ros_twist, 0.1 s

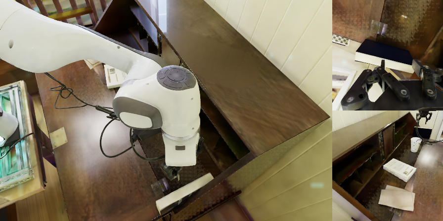R 574 -534 150, 2 -21 -98, 96 29 -4, 64. Camera 435 -695 778, 24 50 -84, 90 -43 0

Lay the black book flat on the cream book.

twist: {linear: {x: -0.032, y: -0.068, z: -0.037}, angular: {x: 0.01, y: 0.00, z: 1.04}}
gripper: {position: 0.064}
